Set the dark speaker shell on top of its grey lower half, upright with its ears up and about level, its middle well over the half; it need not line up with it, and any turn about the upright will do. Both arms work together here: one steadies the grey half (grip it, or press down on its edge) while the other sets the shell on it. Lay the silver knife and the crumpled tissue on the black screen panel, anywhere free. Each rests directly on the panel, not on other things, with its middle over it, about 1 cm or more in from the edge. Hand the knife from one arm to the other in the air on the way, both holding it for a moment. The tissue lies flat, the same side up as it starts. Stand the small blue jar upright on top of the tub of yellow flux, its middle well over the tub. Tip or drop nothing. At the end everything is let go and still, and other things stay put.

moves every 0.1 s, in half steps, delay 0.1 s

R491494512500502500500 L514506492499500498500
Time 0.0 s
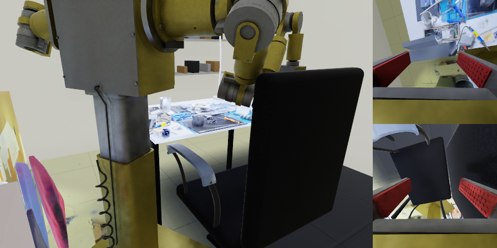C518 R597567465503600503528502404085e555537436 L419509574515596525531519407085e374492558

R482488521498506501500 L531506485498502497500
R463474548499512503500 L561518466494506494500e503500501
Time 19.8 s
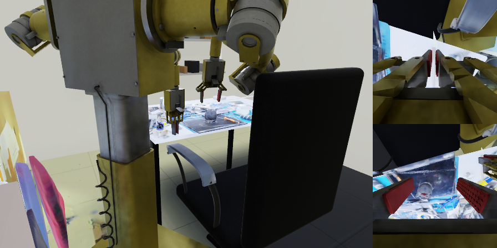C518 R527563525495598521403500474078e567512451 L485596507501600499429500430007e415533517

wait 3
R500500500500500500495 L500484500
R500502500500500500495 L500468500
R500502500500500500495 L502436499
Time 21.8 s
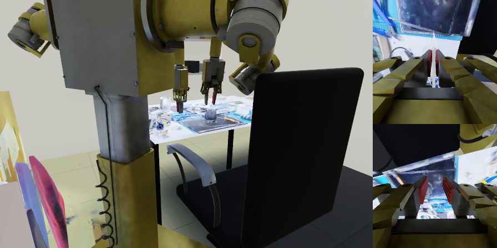C518 R527563525495598521403500474030e567513450 L491575527501600501560500420007e422517523

L511502540500428500500
R483500498 L511502540500428500500
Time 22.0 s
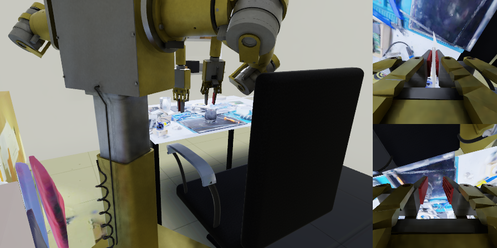C518 R527563525495598521403500474030e567513451 L492575531500600501580501440007e422515524

R469500497503502501500 L511502540500430500500
R436502492505502502500 L510502538501430502500
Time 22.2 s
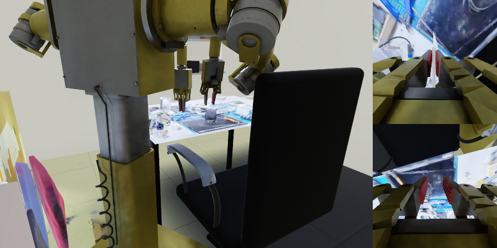C518 R525563524495598521403500475030e566513451 L493576535500600502593501464007e423512525

R411502488508502502500 L509502536501430502500
R401506486508502502500e437536503 L509500532500442500500
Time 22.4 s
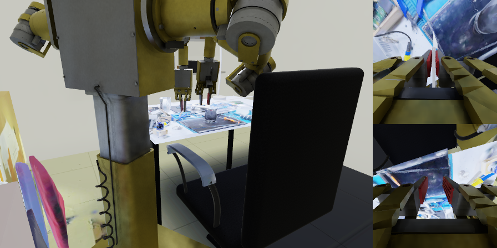C518 R515563523494597525403500476030e561516451 L495576540499600501600501498007e424507527

R402510488508502502500e432538501 L507500526500454500500
R434520496505500502500 L504500519500470500500
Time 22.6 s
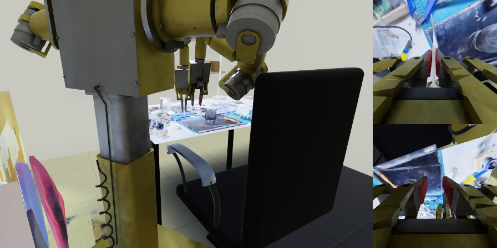C518 R505564522494596528403500478030e555519451 L496576543499600501599501516007e424504527

R472530504 L502500512500482500500
R493520504 L500500504500492500500
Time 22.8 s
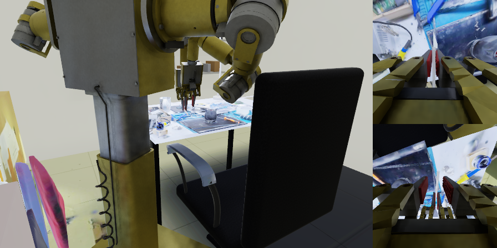C518 R501566522494596529403501477030e552520451 L496576544499600501598501521007e425503528

R497506499
hold
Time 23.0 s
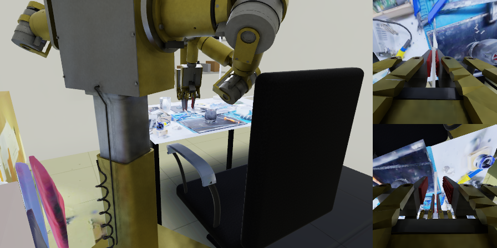C518 R501568523494596529403501477030e552521451 L496576544499600501597501523007e425503528

hold
hold
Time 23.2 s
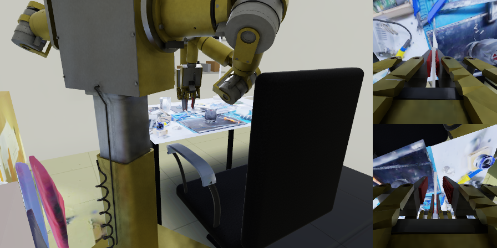C518 R501568523494596529403501477030e552521451 L496576544499600501597501523007e425503528

R499510503501500502495
R499522503501498502495
R497532504
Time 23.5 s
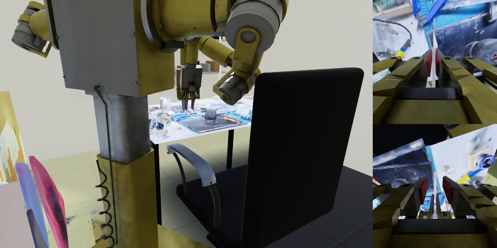C518 R501570523493595529403500476024e552522450 L496576544499600501597501523007e425503528

R497538506499496498500
R498532505
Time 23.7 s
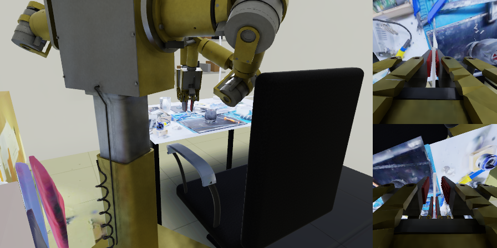C518 R500572524493595529403500476024e552523450 L496576544499600501597501523007e425503528

R500522504e483520491
R499510503500500500495e482518492
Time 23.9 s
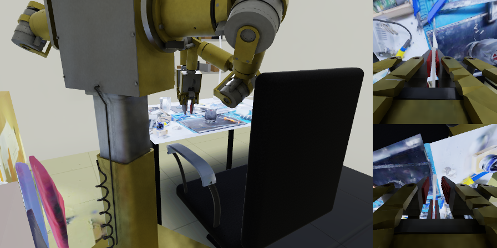C518 R500576525493595529403501475024e552525449 L496576544499600501597501523007e425503528

R495502498499502503495
R499500498500500500490
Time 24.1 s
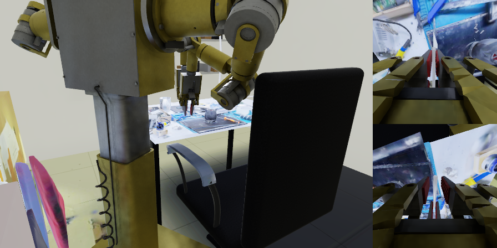C518 R500577525493595529403501475021e550526448 L496576544499600501597501523007e425503528

R500500500500500500491
R500500500500500500492
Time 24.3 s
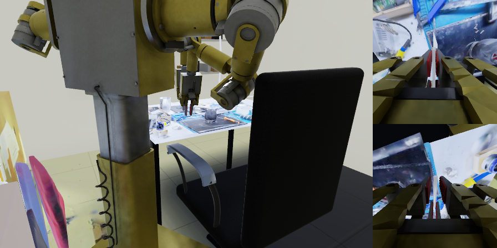C518 R500577525493596529403500475011e550526448 L496576544499600501597501523007e425503528

R500500500500500500495
R500500500500500500495
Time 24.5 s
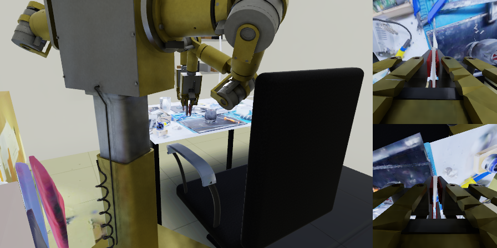C518 R500577525493596529403500475007e550526448 L496576544499600501597501524007e425503528

R500500500500500500495
R500500500500500500495 L501500502500500500518
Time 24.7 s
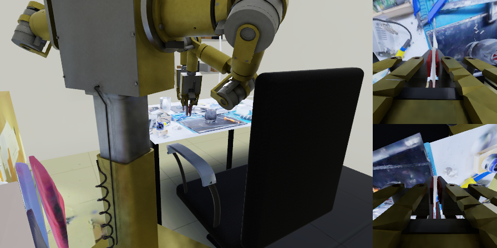C518 R500577525493596529403500476006e550526448 L496576544499600501597501524007e425503528

R500500500500500500505 L501500502500500500518
L500484500500498500515
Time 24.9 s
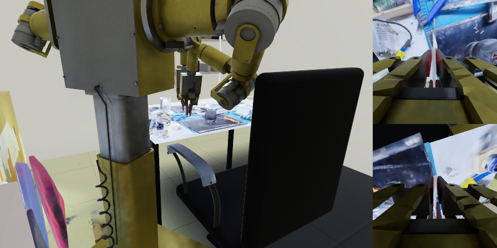C518 R501577525493596529403500475006e550526448 L496576544499600501597501523014e425502528

L499468498
R507508505 L462466485502504499500
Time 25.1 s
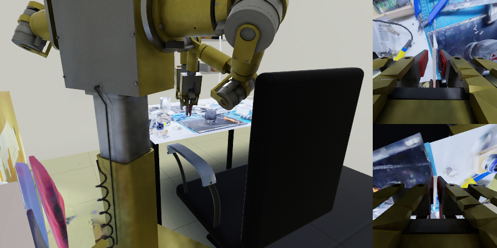C518 R501577525493596529403500475006e550526448 L496574544499600501597501524023e424502529

R516514512500498500500 L423470472502508499500
R532530521500496500500 L429492471504530500540e441548538
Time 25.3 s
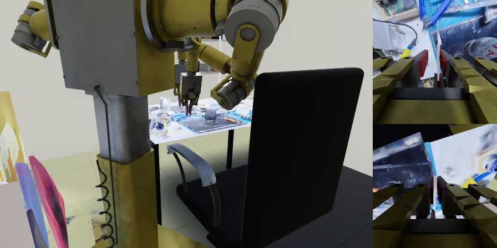C518 R501578526493596529403500474006e551527448 L488569541499600502598500521023e419506532

R546544529500494500500e513516486 L454504471506552499540e454532528
R544550526e507518484 L470506475508560498532
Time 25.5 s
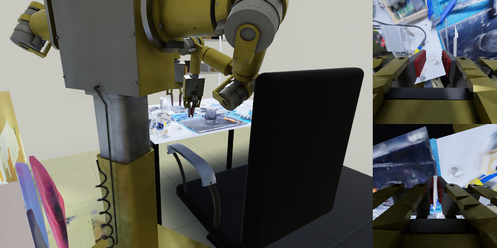C518 R507582529492595529404501471006e552528447 L483569538501600505600499502051e414511535

R531550519498498501500 L483508477508560498512
R517544509 L488508479508558498500
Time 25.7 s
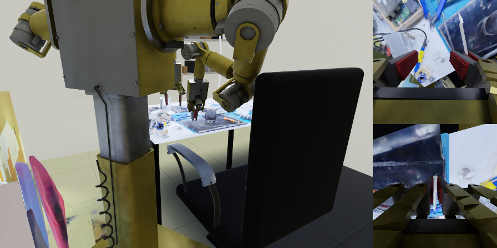C518 R509586531492595529404500471006e553529446 L482569536502600507599499484063e412512536

R508538502 L492508482506558499500
R502528499 L494510485506560499500e487530493
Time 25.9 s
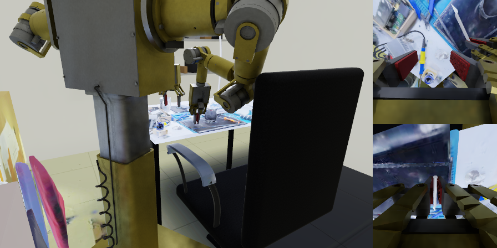C518 R510590532491596528404500471006e554530445 L481570534505600509593499462063e409514537

R499518498e488516491 L497512486505560497500e487536489
R500508500500500500515e487512493 L502514483502558499500
